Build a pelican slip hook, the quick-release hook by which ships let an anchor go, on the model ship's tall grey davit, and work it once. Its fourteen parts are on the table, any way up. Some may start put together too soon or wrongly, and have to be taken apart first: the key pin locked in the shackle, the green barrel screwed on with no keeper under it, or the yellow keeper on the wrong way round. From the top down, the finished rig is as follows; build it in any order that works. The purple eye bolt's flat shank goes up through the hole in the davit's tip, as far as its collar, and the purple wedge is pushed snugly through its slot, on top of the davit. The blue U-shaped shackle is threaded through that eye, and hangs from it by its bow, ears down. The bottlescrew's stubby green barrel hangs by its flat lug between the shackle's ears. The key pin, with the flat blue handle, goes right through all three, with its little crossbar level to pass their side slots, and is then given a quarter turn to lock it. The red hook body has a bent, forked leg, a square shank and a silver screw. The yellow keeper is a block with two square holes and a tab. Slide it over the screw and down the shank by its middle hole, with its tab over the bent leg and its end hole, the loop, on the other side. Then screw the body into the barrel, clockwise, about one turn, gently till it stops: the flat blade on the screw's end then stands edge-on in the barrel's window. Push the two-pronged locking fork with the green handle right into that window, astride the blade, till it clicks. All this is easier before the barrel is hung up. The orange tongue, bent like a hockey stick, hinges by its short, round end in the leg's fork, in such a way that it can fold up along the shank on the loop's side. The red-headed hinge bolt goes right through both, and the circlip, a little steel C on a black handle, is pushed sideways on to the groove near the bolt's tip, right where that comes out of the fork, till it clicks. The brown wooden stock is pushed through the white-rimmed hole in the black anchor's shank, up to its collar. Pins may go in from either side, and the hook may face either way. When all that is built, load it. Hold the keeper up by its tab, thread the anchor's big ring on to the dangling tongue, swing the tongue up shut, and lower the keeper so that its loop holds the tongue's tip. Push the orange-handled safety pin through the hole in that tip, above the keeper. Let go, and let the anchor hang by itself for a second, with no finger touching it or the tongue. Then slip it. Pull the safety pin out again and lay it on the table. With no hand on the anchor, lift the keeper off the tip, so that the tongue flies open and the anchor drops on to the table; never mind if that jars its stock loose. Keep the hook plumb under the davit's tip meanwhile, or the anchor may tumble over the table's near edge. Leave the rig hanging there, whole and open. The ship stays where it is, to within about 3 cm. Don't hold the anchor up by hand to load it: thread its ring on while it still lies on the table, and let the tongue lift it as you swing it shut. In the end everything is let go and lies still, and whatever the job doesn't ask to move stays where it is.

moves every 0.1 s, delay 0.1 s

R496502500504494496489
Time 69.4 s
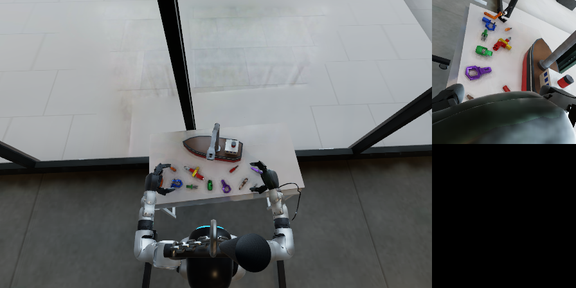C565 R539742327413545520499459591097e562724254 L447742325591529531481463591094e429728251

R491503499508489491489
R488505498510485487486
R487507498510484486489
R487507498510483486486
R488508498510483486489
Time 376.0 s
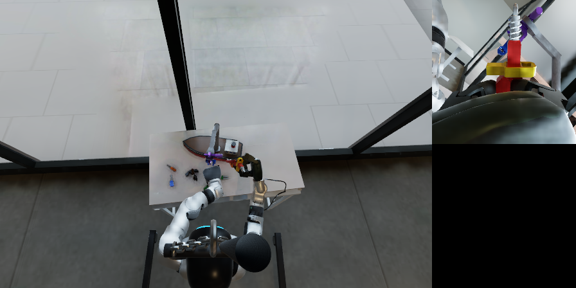C565 R518714332403476506521432571016e536736266 L502771333536593506495495600020e475716287

L502499499500500499505
L501499500500499499505
L501499500500500499505
L500500500500500500505
hold
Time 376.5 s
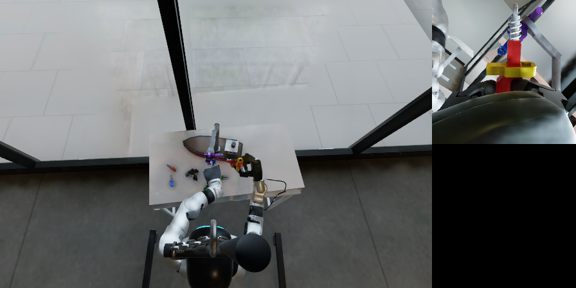C565 R518714332403476506521432571016e536736266 L502771332537593506494496600021e474715288

hold
hold
L498487499501502501500
L496474498501503501500
L501475493503511502505
L502485490505516503505
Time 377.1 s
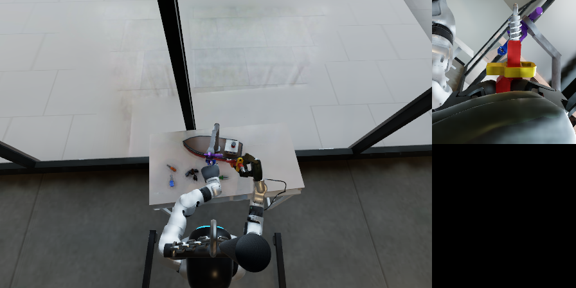C565 R518714332403476506521432571016e536736266 L500764333535593507498493600021e468713290

L503493490507520505506
L502494492508521505506
L500494495509521505507
L501495494509522505506
L501495494509521505506
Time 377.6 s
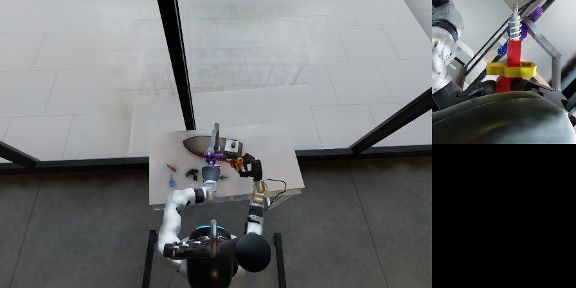C565 R518714332403476506521432571016e536736266 L499762330529595508528483595024e461710293

L500496494509521505506
L499496495509521505507
L499497495509521505506
L499497495509520505506
L500497494508521505506
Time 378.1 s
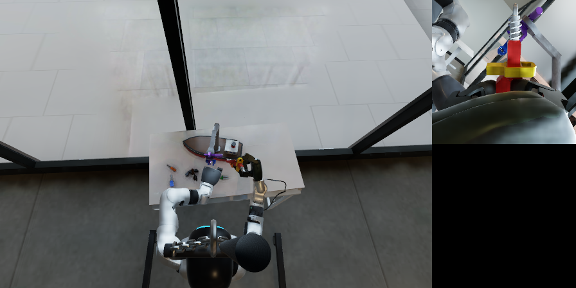C565 R518714332403476506521432571016e536736266 L498761328524596512554476581026e456706294

L499497495508521505507
L499497495509520505506
L498498495509520505507
L498498495509520505506
L498498496509520505507
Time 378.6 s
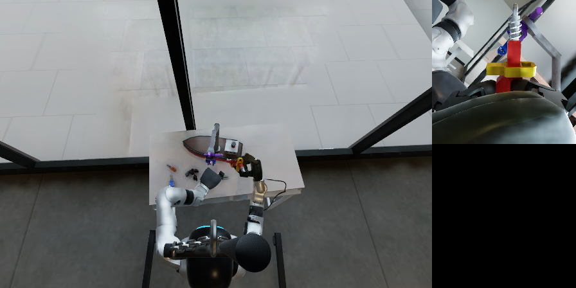C565 R518714332403476506521432571016e536736266 L496760326520596518580473554028e454702295

L498497496509520505506
L497498495508520505506
L497498496509520505506e493496499
L497499496509520505507e493498499
L498498496509520505506
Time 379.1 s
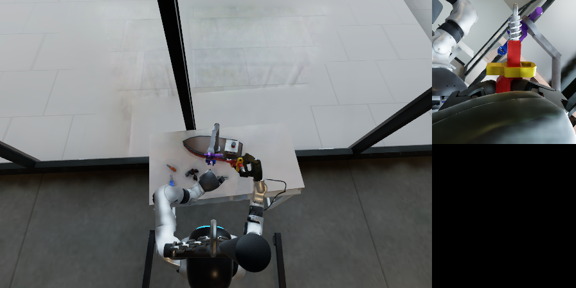C565 R518714332403476506521432571016e536736266 L495759324519595524594475524031e452699295

L497500496508520506506
L496499498509520506505
L495499498509519506505
L497499498509519506505e493500498
L497499498509520506505e492502498
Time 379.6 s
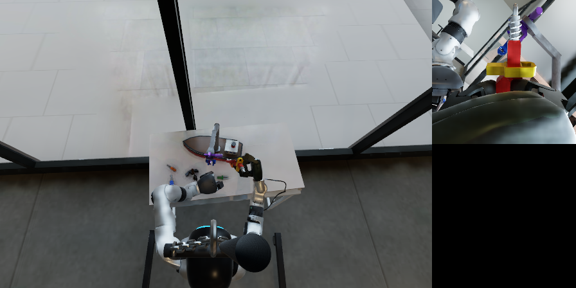C565 R518714332403476506521432571016e536736266 L494759322519593530598483491032e451698295

L498499498510520505500
L499499498509520505500
L496500498509519505500
L496500498509519506500
L496500499510519506500e494503498
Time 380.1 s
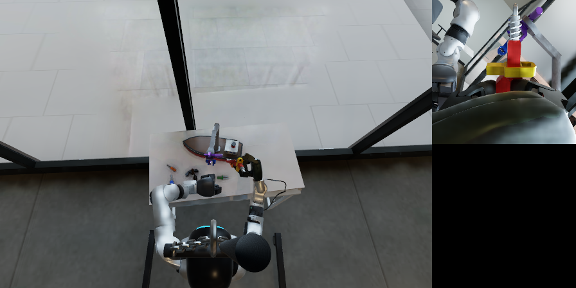C565 R518714332403476506521432571016e536736266 L492759320522590537592494461032e450697295

L497501499510519506500e493504498
L499500499510519505500
L499501499509519505500
L498502499509519505500
L498504501507514504500
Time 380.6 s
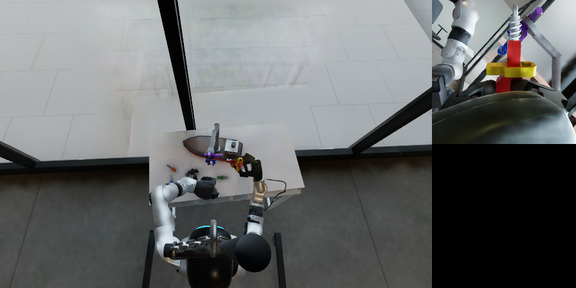C565 R518714332403476506521432571016e536736266 L491760319526587541576508435032e450698295

L498505503506509503500e496510497
L499506504504506501500e495513496
L499507504503505501500
L501505506504505501500
L500503504502502500500
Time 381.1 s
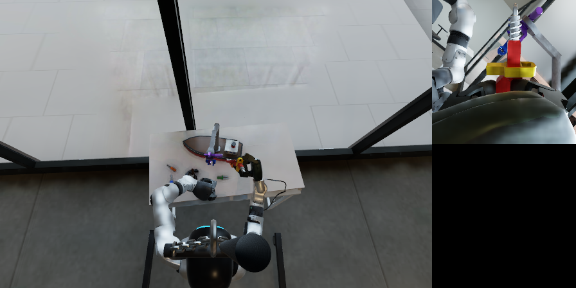C565 R518714332403476506521432571016e536736266 L491763319529586543566515427032e450701294

L500501503
hold
hold
hold
hold
hold
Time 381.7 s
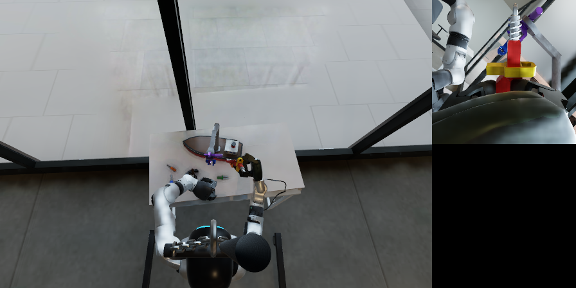C565 R518714332403476506521432571016e536736266 L491764319529585543565516425032e451702294

hold
hold
hold
hold
L499506501
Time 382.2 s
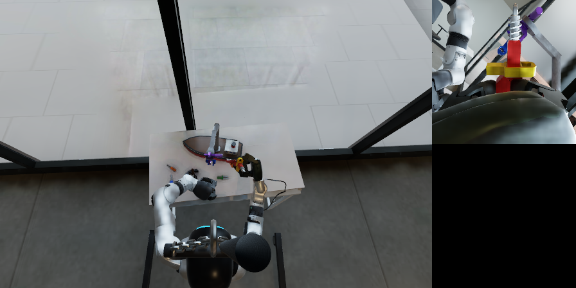C565 R518714332403476506521432571016e536736266 L491764320529585544565515426032e451703294

L499510502
L500509503
L500507504
L500507503
L500508503
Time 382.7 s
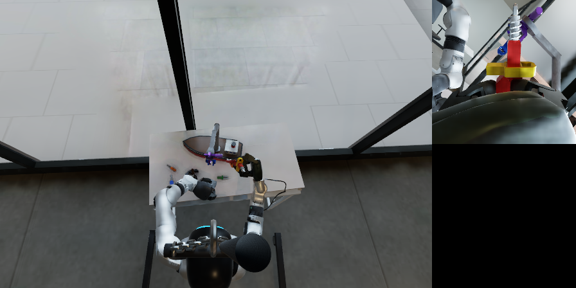C565 R518714332403476506521432571016e536736266 L491768320529585543566515426032e452707293

L500506503
L500504503
L500504503
L500504501500500500496
L500503501
